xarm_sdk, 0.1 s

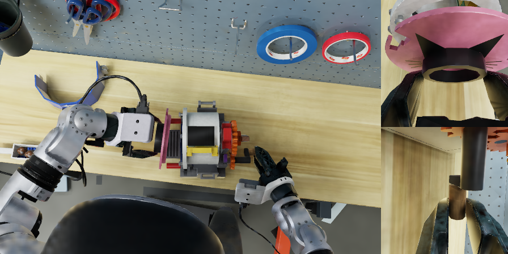R 243 -150 61, 76 45 -47, 50 6 87, 15. L 235 72 126, 7 -70 -71, -100 -2 -8, 60. Camera 105 -19 811, 23 3 -97, 14 -99 0
right.set_servo_cartesian([243.2, -150.0, 61.2, 118.4, -10.0, 114.9])
right.set_gripper_position(160)
left.set_servo_cartesian([234.6, 72.4, 126.4, -173.5, -44.1, -93.2])
left.set_gripper_position(622)

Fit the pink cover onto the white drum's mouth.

right.set_servo_cartesian([243.1, -150.1, 61.4, 118.3, -10.0, 114.9])
right.set_gripper_position(91)
left.set_servo_cartesian([236.3, 68.9, 129.3, -179.1, -49.9, -83.1])
left.set_gripper_position(200)
